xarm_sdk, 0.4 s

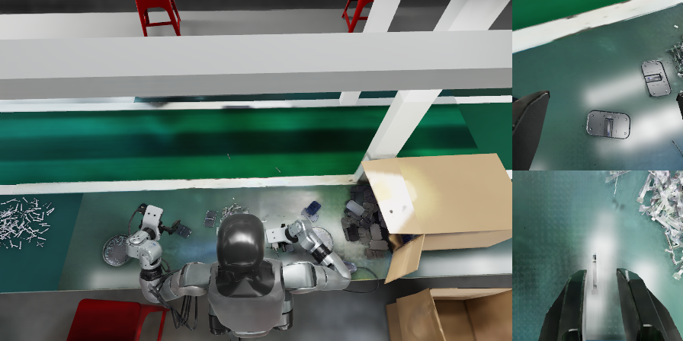R 171 -86 29, -10 57 -81, 98 19 1, 18. L 220 286 176, 75 -28 -60, -34 -94 1, 82. Camera -145 -21 1158, 49 0 -87, 1 -100 0
right.set_servo_cartesian([170.8, -86.2, 29.4, 179.4, -35.7, 101.2])
right.set_gripper_position(187)
left.set_servo_cartesian([220.2, 285.6, 176.1, 178.6, -53.2, -19.0])
left.set_gripper_position(850)

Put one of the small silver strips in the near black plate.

right.set_servo_cartesian([166.2, -85.3, 28.8, 180.3, -36.2, 101.7])
right.set_gripper_position(186)
left.set_servo_cartesian([220.2, 285.6, 176.2, 178.6, -53.2, -19.0])
